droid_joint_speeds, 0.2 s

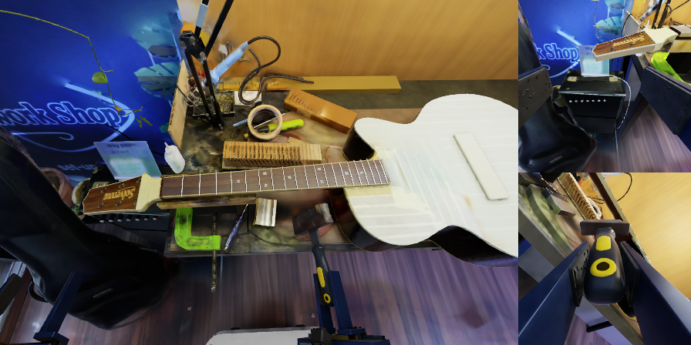R joints -92 90 13 -89 -87 76 34, 377 -78 64, 100 2 -8, 8 -55 83, 27. L joints -43 -90 108 -145 32 34 -20, 385 396 110, 92 1 -38, 1 -100 0, 86. Camera 365 56 535, 45 -3 -89, -3 -100 2

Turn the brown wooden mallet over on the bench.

[0.04, 0.17, -0.08, 0.42, -0.26, 0.21, -1.77, 1.00, 0.00, 0.00, 0.00, 0.00, 0.00, 0.00, 0.00, 0.00]
